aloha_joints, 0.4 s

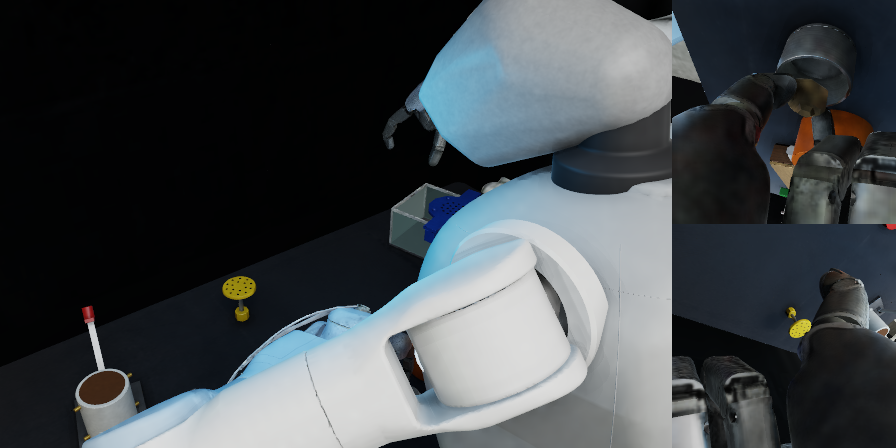R joints 135 -65 -30 109 -60 36 -27, 449 -224 300, -11 16 -98, -98 15 13, 95, tips -67 -39 198, -70 -150 199, -27 -76 98, -7 -80 92, 11 -87 83. L joints 60 -56 -5 124 -127 17 -10, 232 28 53, -14 -14 -98, 73 -68 0, 22, tips -46 81 195, -46 113 196, -22 76 100, -3 78 94, 16 85 83. Camera -194 547 797, 63 -56 -55, -66 -75 0
[1.055, -0.976, -0.087, 2.162, -2.211, 0.294, -0.167, 0.22, -0.046, 0.081, 0.195, -0.046, 0.113, 0.196, -0.022, 0.076, 0.100, -0.003, 0.078, 0.094, 0.016, 0.085, 0.083, 2.355, -1.132, -0.530, 1.899, -1.042, 0.623, -0.478, 1.00, -0.067, -0.039, 0.198, -0.070, -0.150, 0.199, -0.027, -0.076, 0.098, -0.007, -0.080, 0.092, 0.011, -0.087, 0.083]

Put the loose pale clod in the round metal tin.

[1.045, -0.966, -0.097, 2.142, -2.225, 0.278, -0.165, 0.38, -0.047, 0.079, 0.196, -0.046, 0.113, 0.196, -0.022, 0.076, 0.100, -0.003, 0.078, 0.094, 0.016, 0.085, 0.083, 2.355, -1.132, -0.530, 1.899, -1.042, 0.623, -0.478, 1.00, -0.067, -0.039, 0.198, -0.070, -0.150, 0.199, -0.027, -0.076, 0.098, -0.007, -0.080, 0.092, 0.011, -0.087, 0.083]
